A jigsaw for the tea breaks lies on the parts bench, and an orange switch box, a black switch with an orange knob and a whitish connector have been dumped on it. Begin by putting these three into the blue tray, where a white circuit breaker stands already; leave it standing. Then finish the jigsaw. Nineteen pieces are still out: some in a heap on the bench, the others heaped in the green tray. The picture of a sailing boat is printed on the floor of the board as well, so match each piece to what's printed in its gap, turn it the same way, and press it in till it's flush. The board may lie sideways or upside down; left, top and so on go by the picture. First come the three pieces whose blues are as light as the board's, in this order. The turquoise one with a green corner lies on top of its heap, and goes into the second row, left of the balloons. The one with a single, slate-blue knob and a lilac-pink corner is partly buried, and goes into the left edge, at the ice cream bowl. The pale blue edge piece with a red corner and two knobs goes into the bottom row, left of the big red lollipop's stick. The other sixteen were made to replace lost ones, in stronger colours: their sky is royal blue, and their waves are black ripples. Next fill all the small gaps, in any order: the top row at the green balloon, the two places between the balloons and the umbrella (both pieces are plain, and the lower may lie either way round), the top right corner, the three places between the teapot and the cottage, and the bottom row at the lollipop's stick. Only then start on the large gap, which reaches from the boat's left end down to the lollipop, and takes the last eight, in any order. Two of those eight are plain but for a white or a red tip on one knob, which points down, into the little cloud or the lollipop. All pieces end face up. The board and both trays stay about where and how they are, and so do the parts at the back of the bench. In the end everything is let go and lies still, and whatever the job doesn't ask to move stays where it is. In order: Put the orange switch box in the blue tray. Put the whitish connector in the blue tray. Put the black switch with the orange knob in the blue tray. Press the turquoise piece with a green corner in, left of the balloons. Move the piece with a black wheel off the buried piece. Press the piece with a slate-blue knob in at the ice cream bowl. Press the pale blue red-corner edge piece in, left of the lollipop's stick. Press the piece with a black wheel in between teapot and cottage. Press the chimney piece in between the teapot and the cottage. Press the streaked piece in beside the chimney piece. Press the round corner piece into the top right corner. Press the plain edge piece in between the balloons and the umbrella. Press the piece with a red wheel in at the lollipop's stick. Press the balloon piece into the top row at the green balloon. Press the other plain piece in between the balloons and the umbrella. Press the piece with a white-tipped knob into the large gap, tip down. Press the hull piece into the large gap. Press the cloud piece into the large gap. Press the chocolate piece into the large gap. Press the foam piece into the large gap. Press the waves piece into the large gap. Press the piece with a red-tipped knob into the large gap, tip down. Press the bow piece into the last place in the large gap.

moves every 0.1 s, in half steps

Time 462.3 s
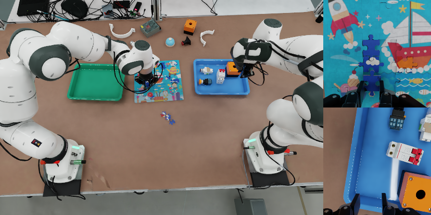C565 R601734407500600500482500598036e599602307 L467765408500600500600500507026e394623354

L498502496
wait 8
L500504500
L500508500500498500490
L500510502500496500490
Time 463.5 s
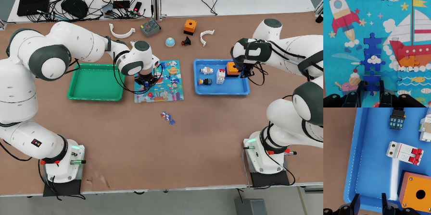C565 R601734407500600500482500598036e599602307 L466765408500600500600500507026e394623354

L500514502
L502514502
L504516502
L506516502
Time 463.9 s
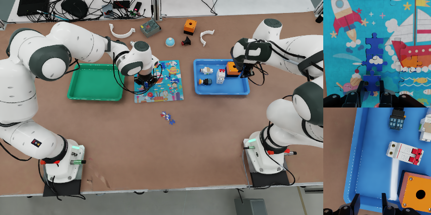C565 R601734407500600500482500598036e599602307 L465766408499600500600501507026e394623354

L506516502
L506516502
L508516502
L508514502
L508514504
L508514504
L508514504
L506514504
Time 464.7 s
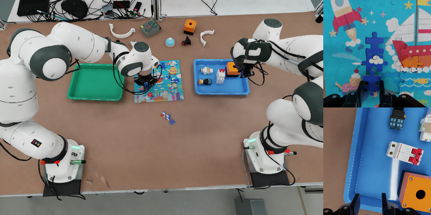C565 R601734407500600500482500598036e599602307 L465767407500600500600500508026e394623354

L506510504
L506504506
L506500508
L504498508
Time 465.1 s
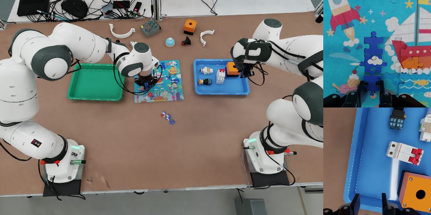C565 R601734407500600500482500598036e599602307 L466768407500600499600500509026e395624355

L502500504
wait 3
L496498500
L496498500
L496498500
L496498500
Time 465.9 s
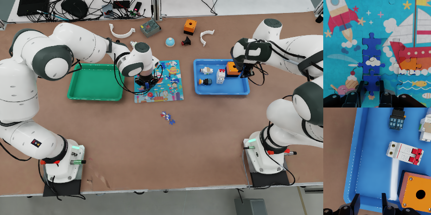C565 R601734407500600500482500598036e599602307 L467768408500600499600500509026e395624355

L496498500
hold
hold
hold
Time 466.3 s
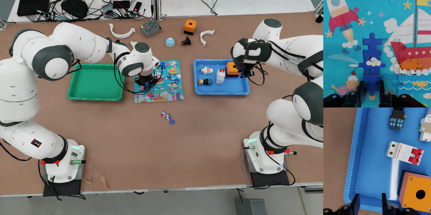C565 R601734407500600500482500598036e599602307 L466768408500600500600500508026e395624355

L498498500500498500514
L500498500500498500507
L500498500500498500507
hold
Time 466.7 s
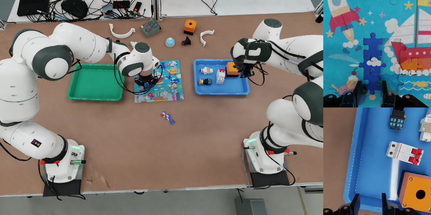C565 R601734407500600500482500598036e599602307 L466768408500600500600500509033e395624355

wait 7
L500496500
L500492500
L500488500
L500484498
L498484498
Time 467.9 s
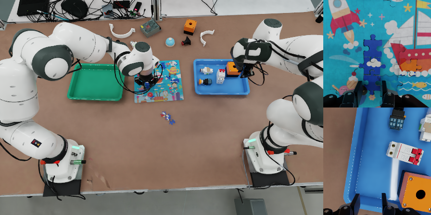C565 R601734407500600500482500598036e599602307 L466767408499600500600501509033e395624355

L498486496
L498492494500500498473
L500496494500500498473
L498500492498500498474
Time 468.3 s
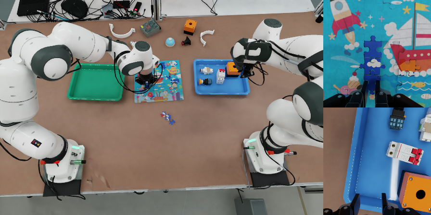C565 R601734407500600500482500598036e599602307 L466766409499600500600501509010e395624354

L498502492498500498491
L498506492
L498508492
L498512492
L498514492
L498516492
L500516494
L500516494
L500516494
L500516494
L500516494
L500516494
L502514496
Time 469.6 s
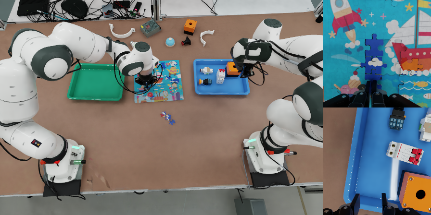C565 R601734407500600500482500598036e599602307 L466767408499600500600501509006e395624354

L502510498
L502506500
hold
hold
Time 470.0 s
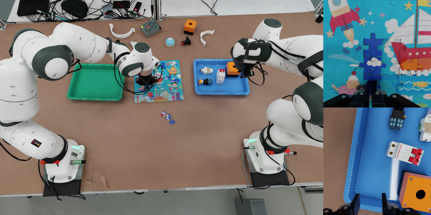C565 R601734407500600500482500598036e599602307 L466768408500600500600500509006e395624355

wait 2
L500496500
L500490500
L500484498
L502476496
L507468488500502500494
L511460480500502500514
L522452465500504500500
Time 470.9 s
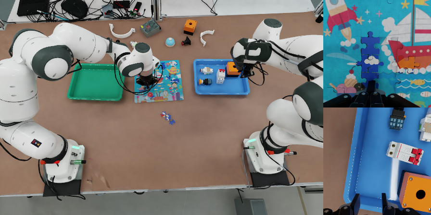C565 R601734407500600500482500598036e599602307 L468767407501600500600499508008e395624354

L526446451500506500500
L533446431500508502491
L538448416500508504486
L544454400500508504516
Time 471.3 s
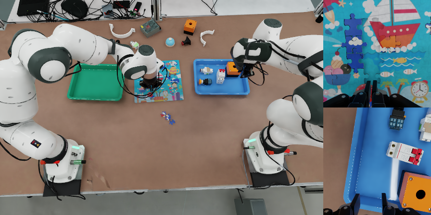C565 R601734407500600500482500598036e599602307 L475763399502600500600498504007e396622351

L549458390500510506528
L551464384500510506527
L553470384500512506514
L551476388502512506500
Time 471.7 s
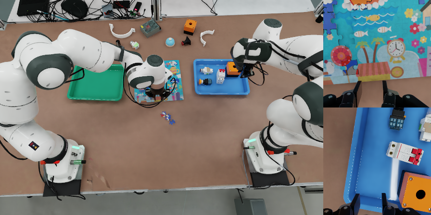C565 R601734407500600500482500598036e599602307 L486762381503600499600497497034e400620346

L549482392502512506500
L544490402504510506500
L542496412504510506500
L535504429504510506500
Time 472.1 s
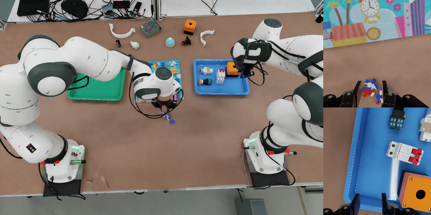C565 R601734407500600500482500598036e599602307 L494762365502600498600498492034e405620341

L533512441504508506500
L526516461504506504500
L525520475504504504500
L522518491
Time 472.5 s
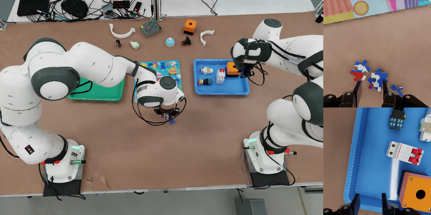C565 R601734407500600500482500598036e599602307 L496765356501600498599499489034e408622339

L522516503
L520508509
L515502513
L515496515
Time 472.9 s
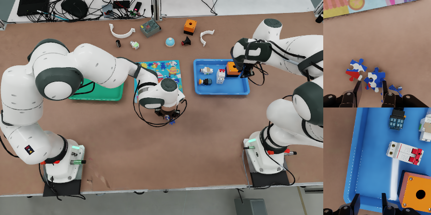C565 R601734407500600500482500598036e599602307 L497767355500600497599499489034e409623340

L513492515
L513492513506502500500
L513492513
L510494508
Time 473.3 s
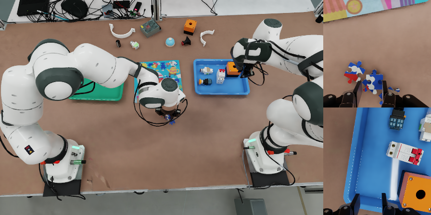C565 R601734407500600500482500598036e599602307 L498766357501600499599499488034e409624340

L506496504
hold
hold
L496502502
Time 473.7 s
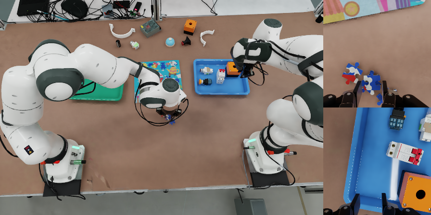C565 R601734407500600500482500598036e599602307 L499766357501600500599499488034e410624340

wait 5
L502500502
L502502502
L504504504
L504506504500498500500
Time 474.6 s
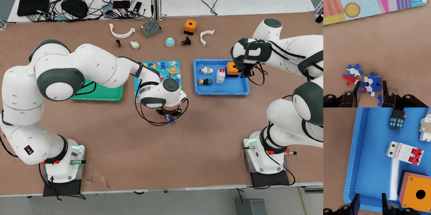C565 R601734407500600500482500598036e599602307 L499766357500600500599500488034e410624340

L504508504
L504508504
L504508502
L502508500
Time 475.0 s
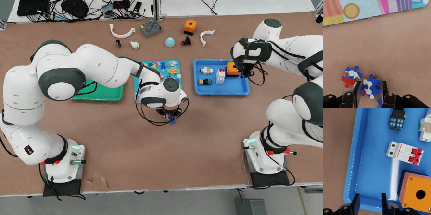C565 R601734407500600500482500598036e599602307 L499768358500600500599500489034e411625341

L500508498
L500508498
L500506498
L500506498
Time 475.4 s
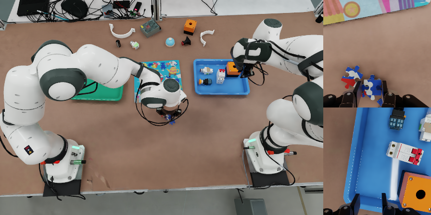C565 R601734407500600500482500598036e599602307 L499768358499600500599500489034e411625341

L502504500
hold
hold
hold
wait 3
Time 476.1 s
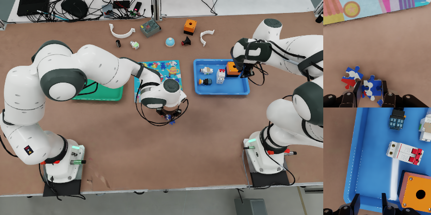C565 R601734407500600500482500598036e599602307 L499769358500600500599500489034e411626341

hold
hold
hold
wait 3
L498500498
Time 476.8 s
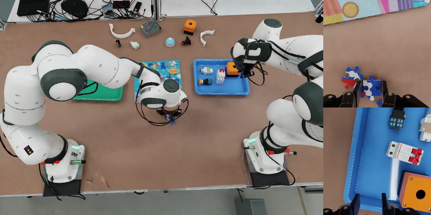C565 R601734407500600500482500598036e599602307 L499769358500600500599500489034e411626341

L498500498500500500483
L498498498500500500483
L498496498500500500483
L496496498498500502491
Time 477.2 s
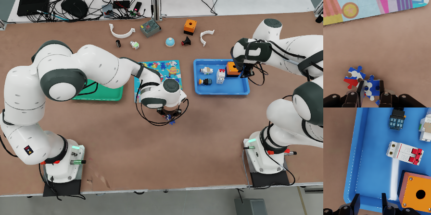C565 R601734407500600500482500598036e599602307 L499769358500600500599500489026e411626341

L496490498498502502491
L496486500498502502491
L494478504498510502490
L492470508498516502490
L487462519498532502490
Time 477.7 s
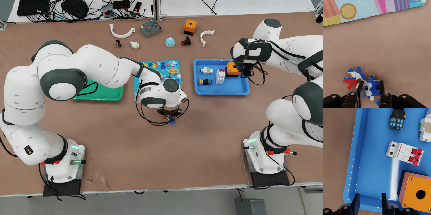C565 R601734407500600500482500598036e599602307 L500768358501600500599499485026e411625341

L481454529500542502490
L472450545500560502490
L464448552500574502490
L455450564500590504490
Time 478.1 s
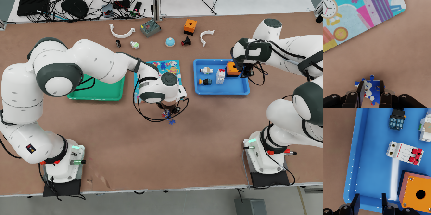C565 R601734407500600500482500598036e599602307 L498765365502600500590498456026e407624344

L449454570500604504490
L445460578502618504490
L442464582502628504490
L440470587500638504490
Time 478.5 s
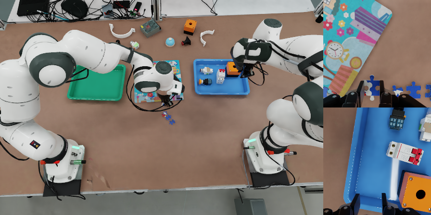C565 R601734407500600500482500598036e599602307 L493761376502600500557499418026e401624350

L442476584500638504490
L457484558498604504490
L461492560498608504490
L463500560498616504490
